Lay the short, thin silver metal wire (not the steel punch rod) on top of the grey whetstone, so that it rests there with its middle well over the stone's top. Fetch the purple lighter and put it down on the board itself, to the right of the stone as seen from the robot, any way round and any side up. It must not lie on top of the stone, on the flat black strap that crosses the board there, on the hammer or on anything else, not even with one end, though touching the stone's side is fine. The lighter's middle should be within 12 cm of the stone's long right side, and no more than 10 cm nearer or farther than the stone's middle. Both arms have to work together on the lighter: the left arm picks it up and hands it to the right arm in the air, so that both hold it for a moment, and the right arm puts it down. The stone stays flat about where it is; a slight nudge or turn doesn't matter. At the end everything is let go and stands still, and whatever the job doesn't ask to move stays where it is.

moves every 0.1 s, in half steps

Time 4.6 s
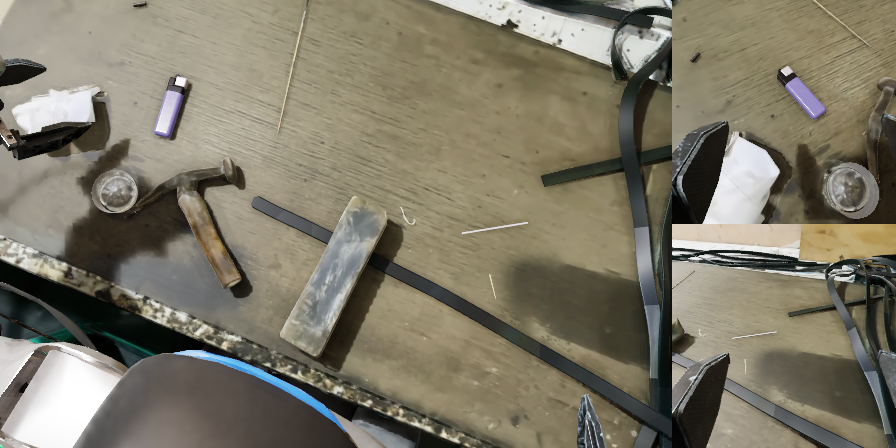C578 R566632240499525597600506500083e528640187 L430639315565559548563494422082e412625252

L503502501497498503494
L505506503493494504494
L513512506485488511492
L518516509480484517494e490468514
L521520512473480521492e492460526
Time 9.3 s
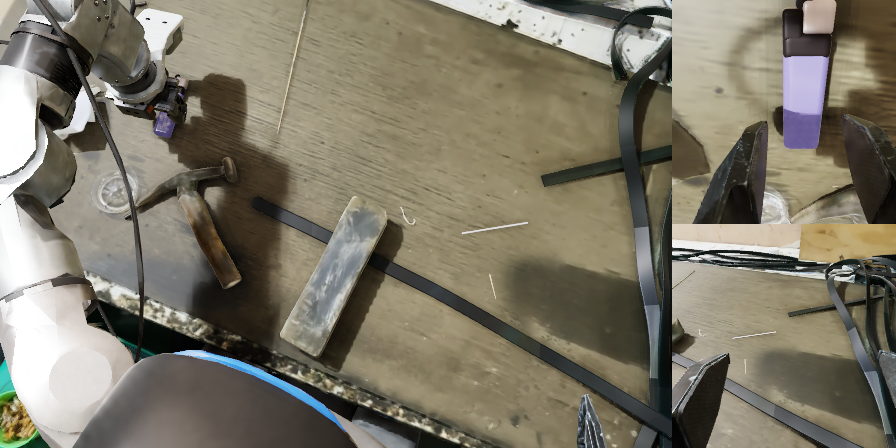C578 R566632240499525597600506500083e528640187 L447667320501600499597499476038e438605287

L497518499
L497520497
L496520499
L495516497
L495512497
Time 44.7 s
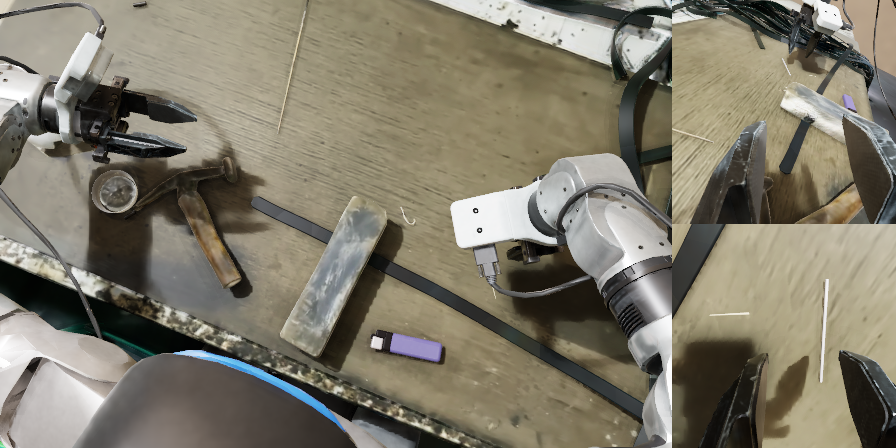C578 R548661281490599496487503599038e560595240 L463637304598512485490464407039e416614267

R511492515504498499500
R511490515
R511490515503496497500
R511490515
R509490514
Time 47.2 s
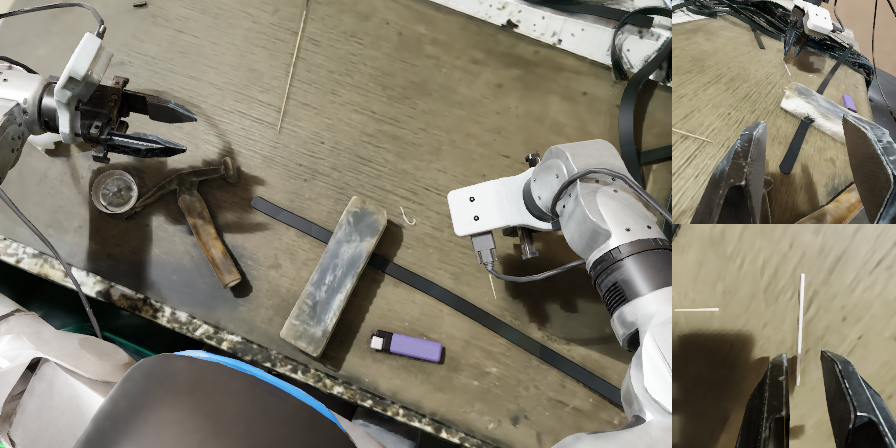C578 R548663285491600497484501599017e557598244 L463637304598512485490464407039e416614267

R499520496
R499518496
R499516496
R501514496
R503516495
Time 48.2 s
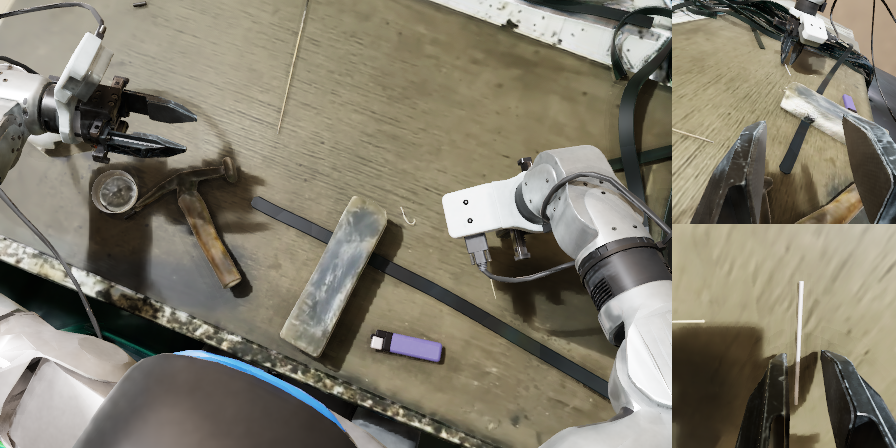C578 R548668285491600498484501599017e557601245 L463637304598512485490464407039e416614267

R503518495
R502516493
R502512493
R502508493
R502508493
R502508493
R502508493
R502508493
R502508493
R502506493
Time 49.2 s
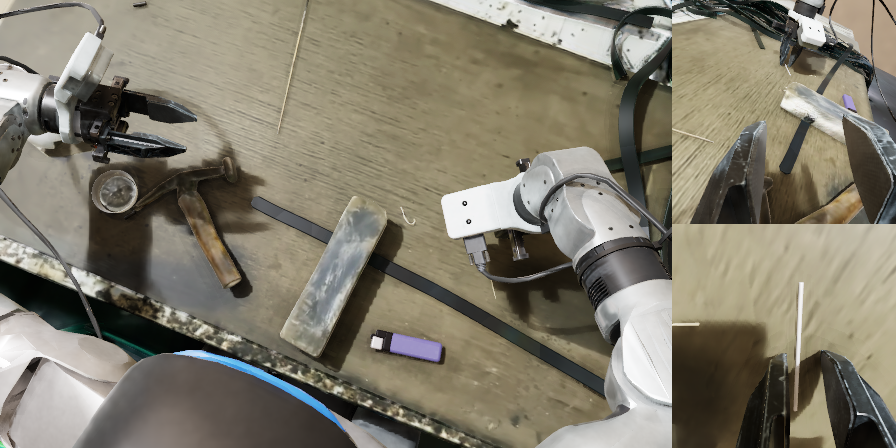C578 R548669286491600498484501599017e556602245 L463637304598512485490464407039e416614267

R500506494
R500506494
R500506494
R500506494
R502506493
R503506495
R503506495
R500506494497500499484
R500506494497500499484
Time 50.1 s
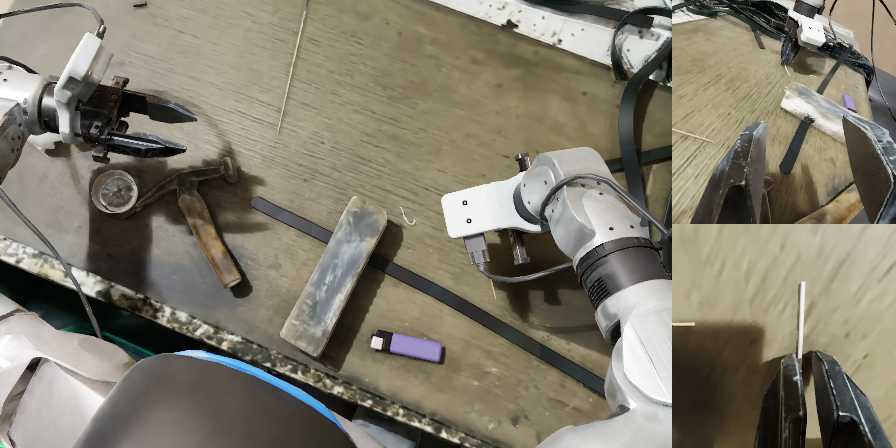C578 R548669286490600499484499599004e556602245 L463637304598512485490464407039e416614267

R501506491496500499494
R501506491
R501506491
R501506491
R501494491
R501482491
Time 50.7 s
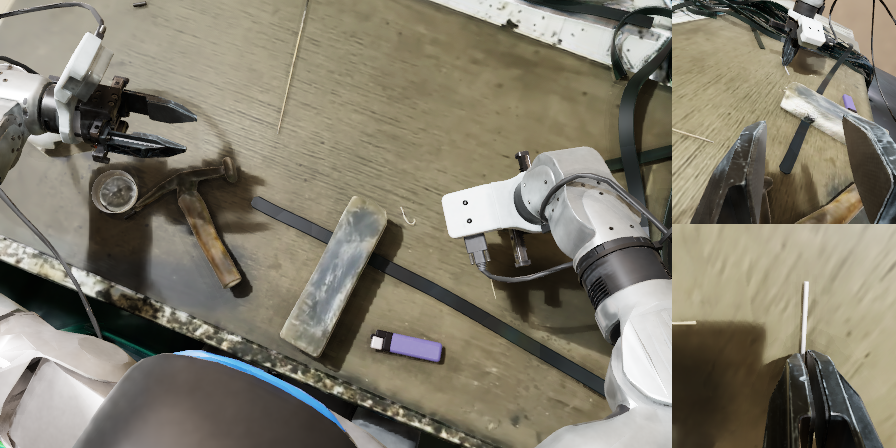C578 R548669285491600497484501599001e556601245 L463637304598512485490464407039e416614267

R500472494
R497460503
R493458511
R491458511
R492456513505500503500
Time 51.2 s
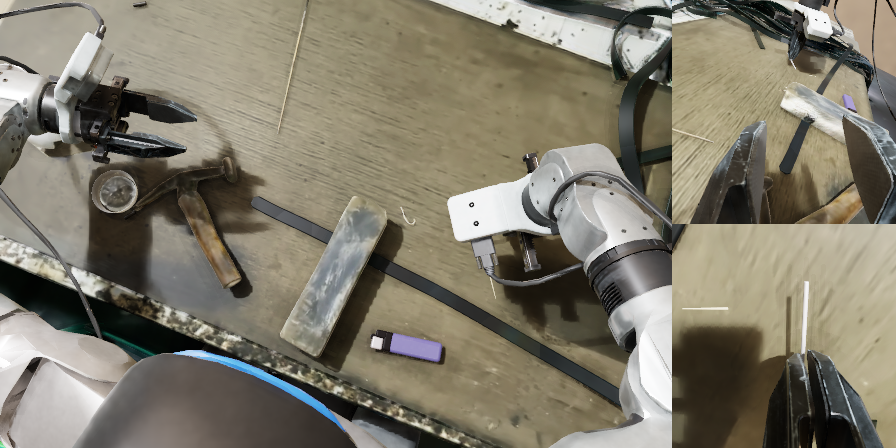C578 R549664283493600494484504599001e557598244 L463637304598512485490464407039e416614267

R492452513505500503500
R494452513505500503500
R491456511506500504500
R491468511506500504500
R491478511506500504500
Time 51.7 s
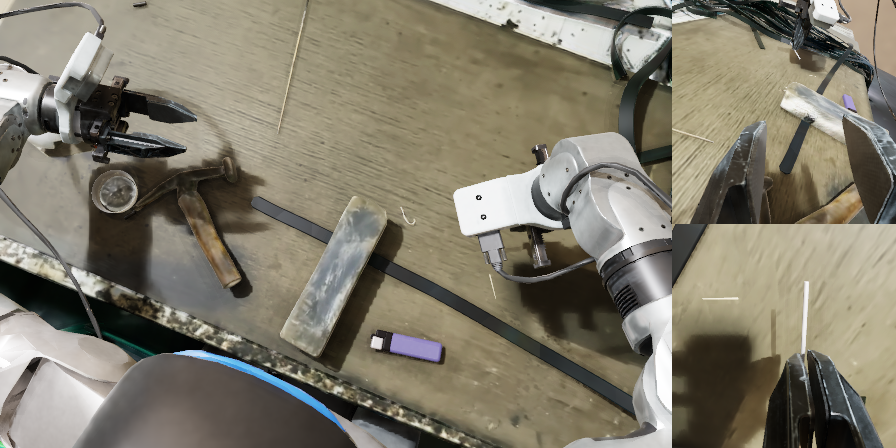C578 R549658283492600494484505599001e558595243 L463637304598512485490464407039e416614267

R492484513505500503500
R492484513507500502500
R492484513507500502500
R492484513507498502500
R495488510
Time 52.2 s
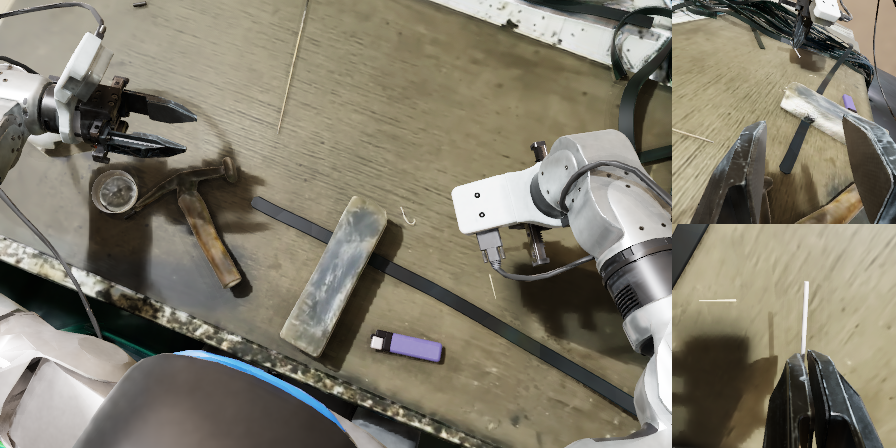C578 R549657284492600495484503599001e558595243 L463637304598512485490464407039e416614267

R496492508
R497496505
hold
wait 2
R485498505501496502500e497498505
R442494515504484505500e487490517
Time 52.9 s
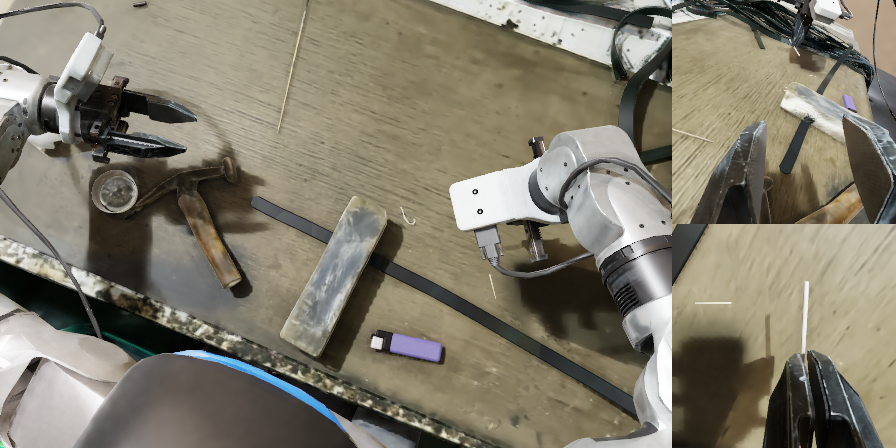C578 R547656286491600497482501598001e557593244 L463637304598512485490464407039e416614267

R384488519508466510500e473480532
R335488503508450510500e455470544
R318494471502442508500e444462548
R326502439498440501500e433458547
R359512411494442494500e431458539
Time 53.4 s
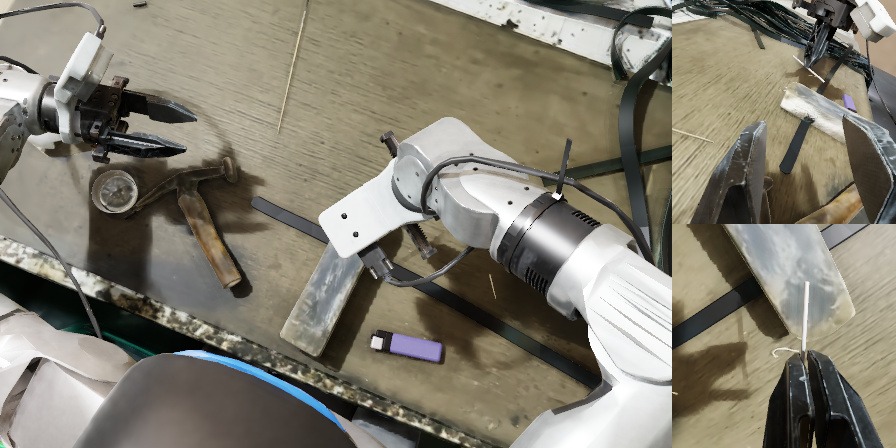C578 R511652284486599499444494583001e546586253 L463637304598512485490464407039e416614267

R402520399490450489500e433462528
R444524407489462487500e445468518
R478522432492478488500e463482510
R498516463496492493500e485494505
R505510484
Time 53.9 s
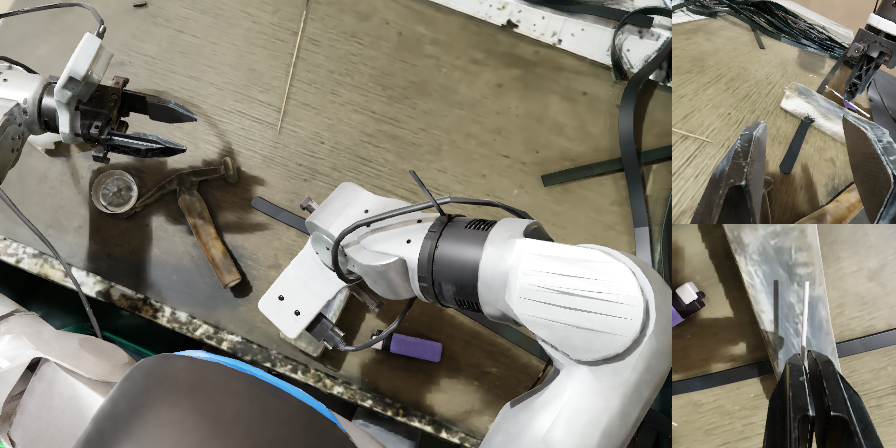C578 R500654270494600493427500568001e536580257 L463637304598512485490464407039e416614267

R506508494
R507506496
R507506496
R505506496
R505504496
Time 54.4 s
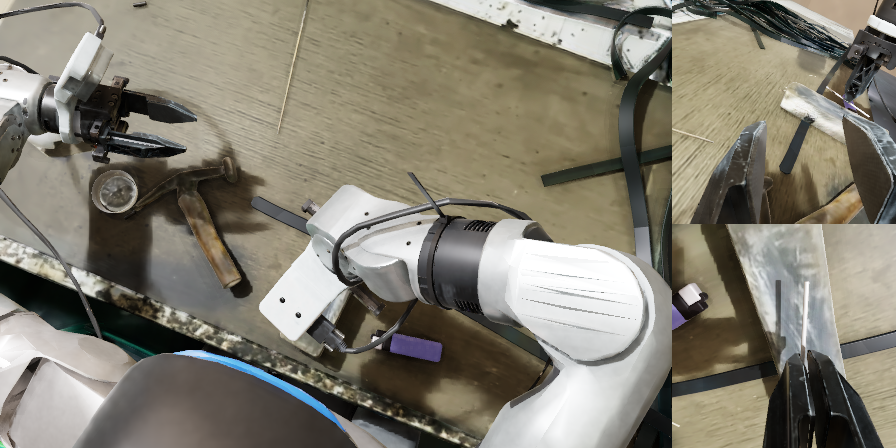C578 R500654270494600493427501568001e536580257 L463637304598512485490464407039e416614267

R503504497
R501504497
hold
hold
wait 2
R498504501
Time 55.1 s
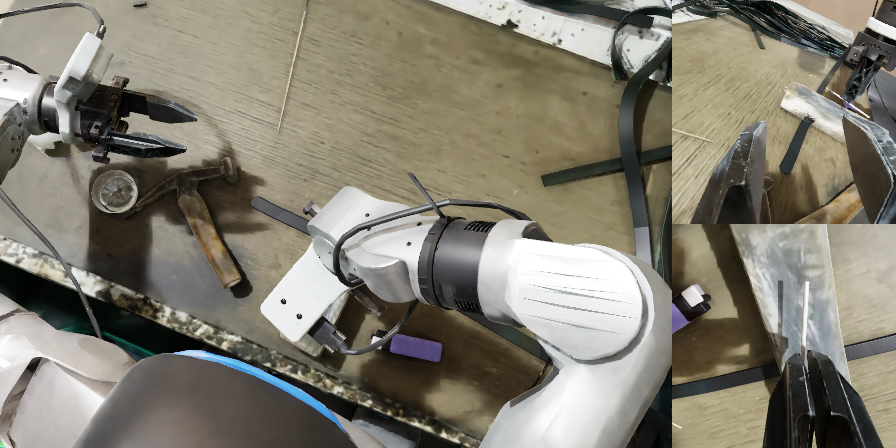C578 R500655269494600492427501568001e536580257 L463637304598512485490464407039e416614267

R498508501
R499508503
R501508504
R499508504
R499510504
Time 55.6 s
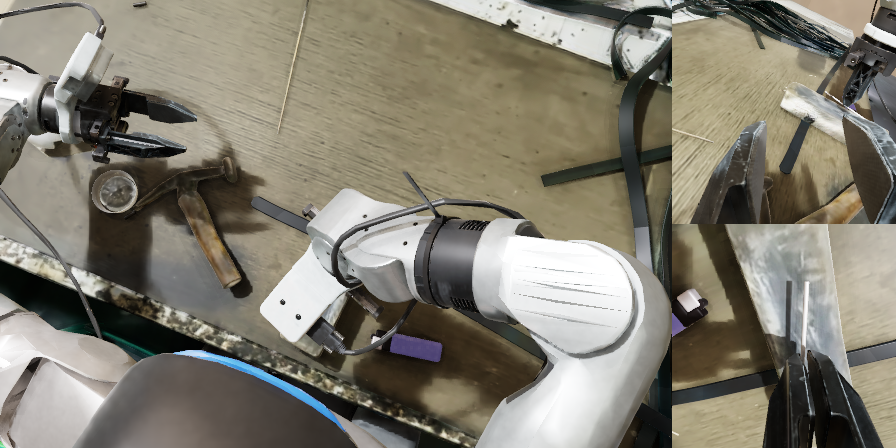C578 R500657269494599491427502568001e536582258 L463637304598512485490464407039e416614267

R499510504
R499510504
R499508504
R499508504
R499510504
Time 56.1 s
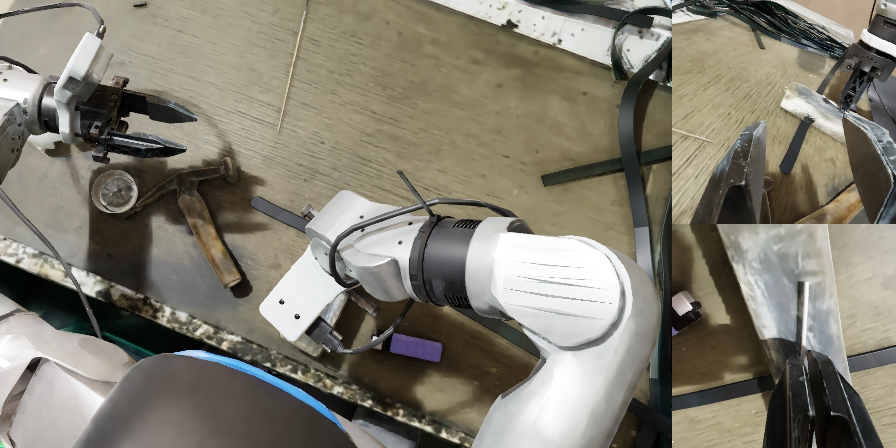C578 R500659269494599492427502568001e535583258 L463637304598512485490464407039e416614267

R501508504
R501504504500500500518
R501500504500500500518
R499500504502500499513
R496500508
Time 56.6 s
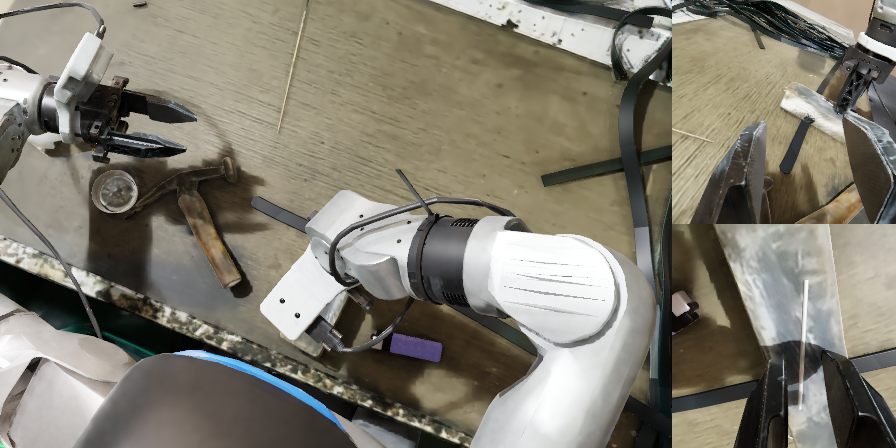C578 R500659269494599491427502569018e535583259 L463637304598512485490464407039e416614267

hold
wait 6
R500488500
R500476500
R500466500
R499464496
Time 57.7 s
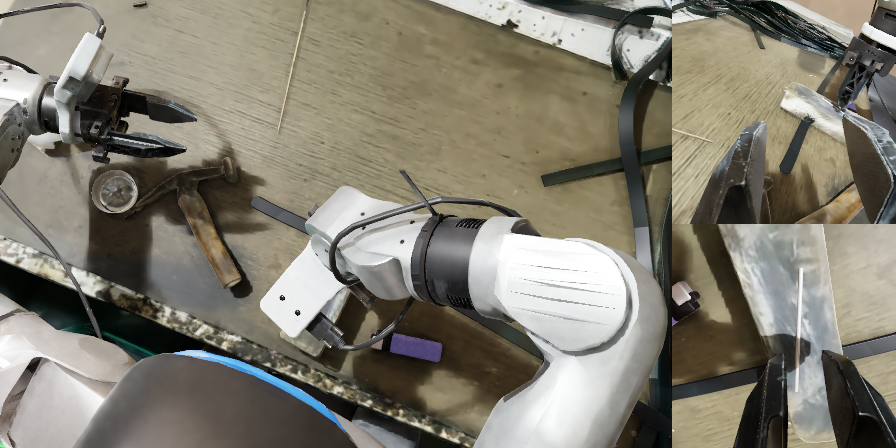C578 R500656271495600494427501569018e536581257 L463637304598512485490464407039e416614267

R508470491496502501500
R518476490496504501500
R524480490498506501500
R526480489498506501500
R529482486498506501500
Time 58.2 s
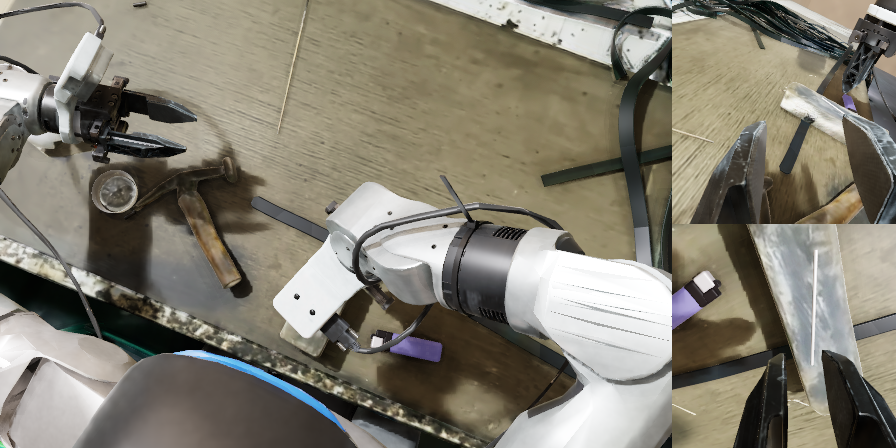C578 R505651270494600494430500572018e540578254 L463637304598512485490464407039e416614267

R529482486496508501500
R519488487
R518490490497504499500
R522488491497504499500
R530486490497506499500
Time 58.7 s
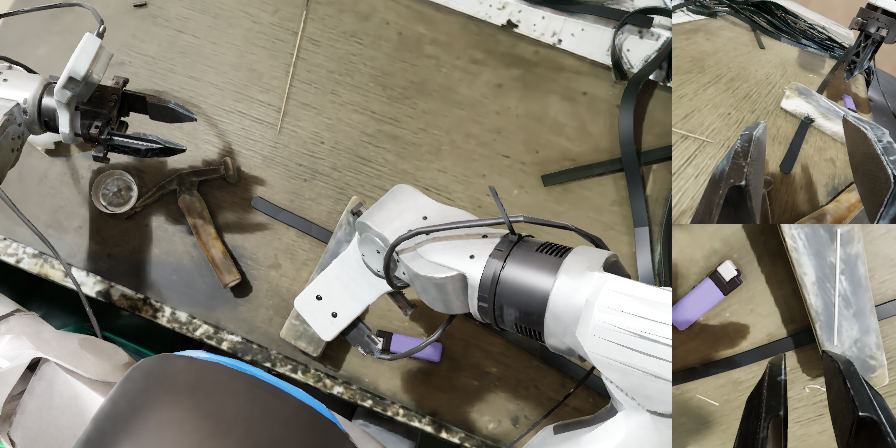C578 R510649269493600494434500575018e544576250 L463637304598512485490464407039e416614267

R530488488497506499500
R526490489497506499500
R525490492
R521490493500504500500
R518490492
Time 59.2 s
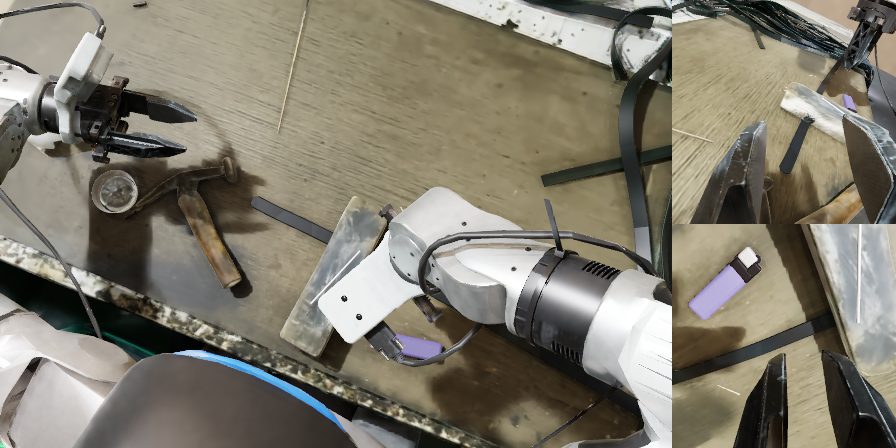C578 R515647267493600493438501579018e548575246 L463637304598512485490464407039e416614267

R515492493
R515494493497500499500
R515494493497502499500
R515492495
R513492496500502500500
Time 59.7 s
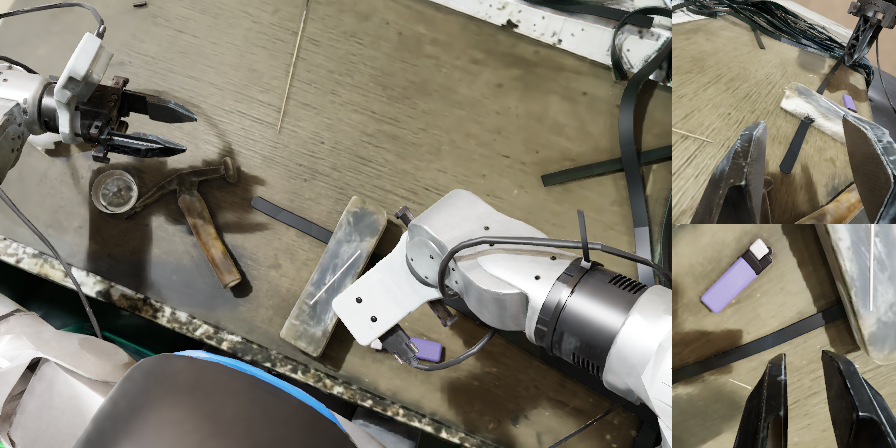C578 R518645266493599493440501580018e550574243 L463637304598512485490464407039e416614267

R511494494
R511494494499502498500
R509494495
R511494496
R511494496500502500500
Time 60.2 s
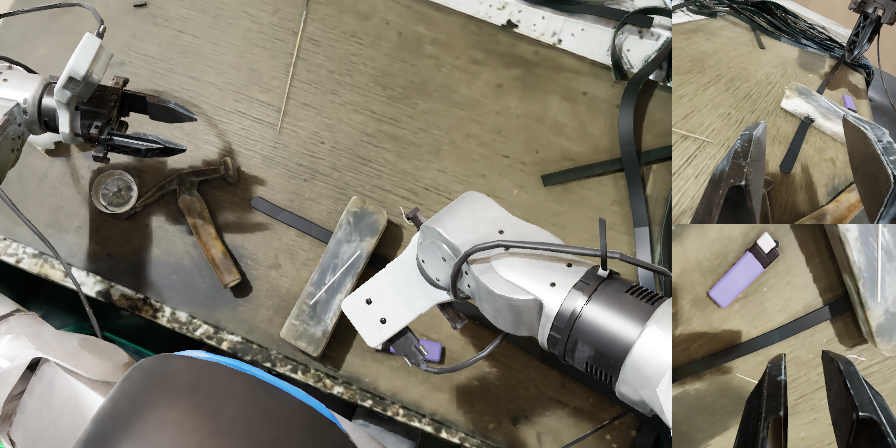C578 R521645266493600493441501581018e552574241 L463637304598512485490464407039e416614267

R511494496
R511494496500502500500
R511494494
R509494495
R507496496497500499500
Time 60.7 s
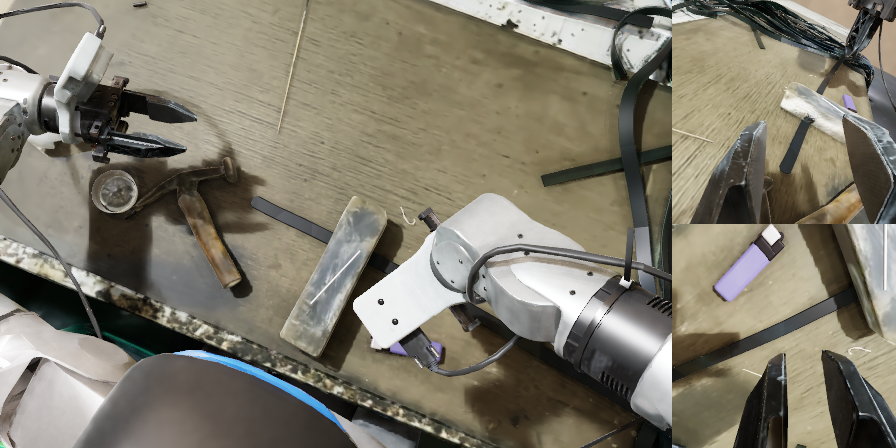C578 R523644266492600494443501582018e553574239 L463637304598512485490464407039e416614267

R505498496
R503498497
hold
hold
hold
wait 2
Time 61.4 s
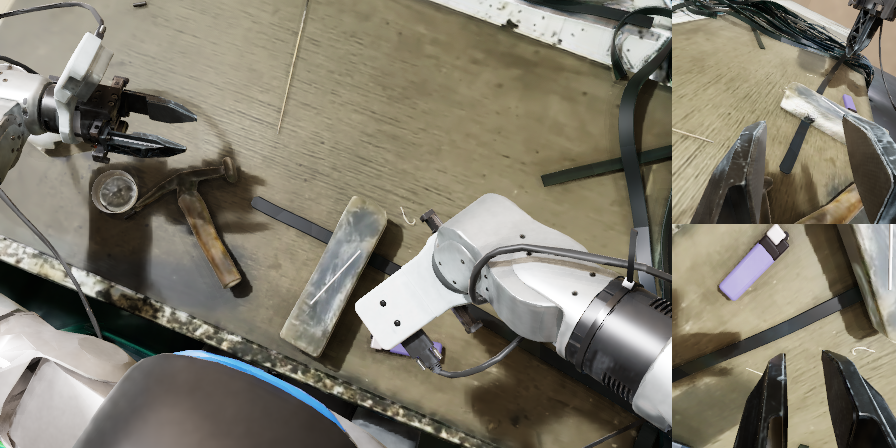C578 R523643265493600493443502582018e553573238 L463637304598512485490464407039e416614267

hold
hold
hold
hold
hold
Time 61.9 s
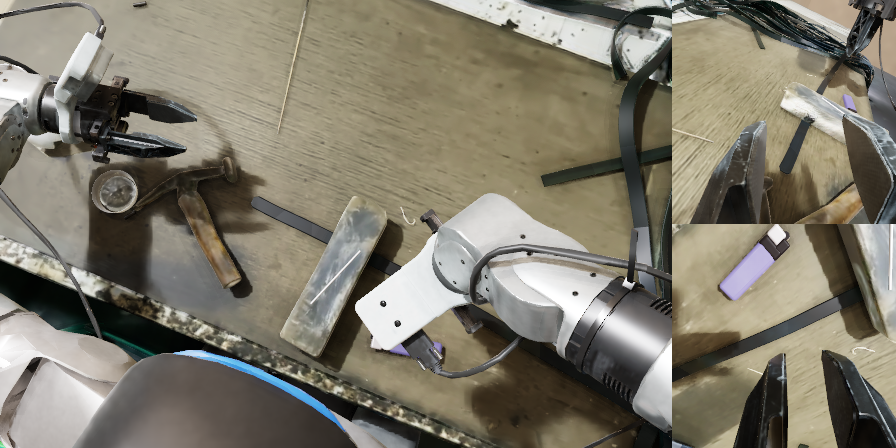C578 R523643265493600493443502582018e553573238 L463637304598512485490464407039e416614267

hold
hold
hold
hold
hold
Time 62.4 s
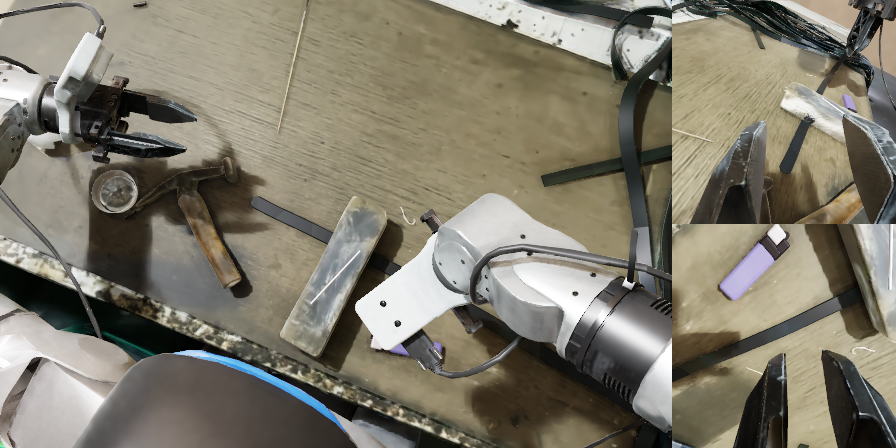C578 R523643265493600493443502582018e553573238 L463637304598512485490464407039e416614267

hold
hold
hold
hold
hold
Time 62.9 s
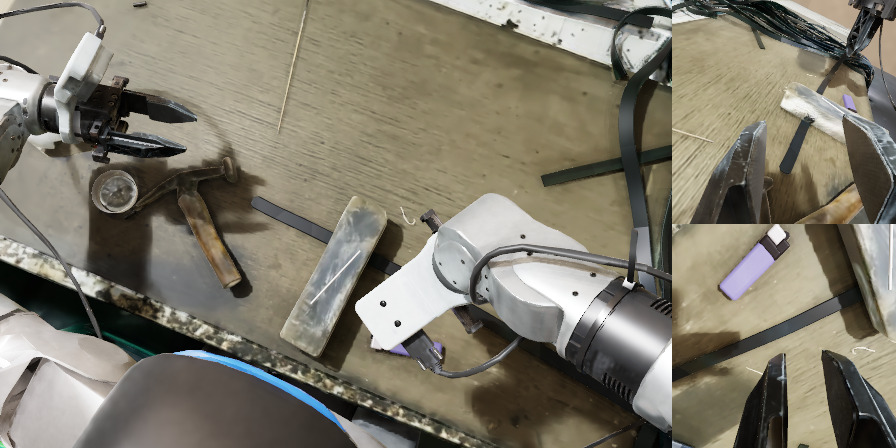C578 R523643265493600493443502582018e553573238 L463637304598512485490464407039e416614267

done
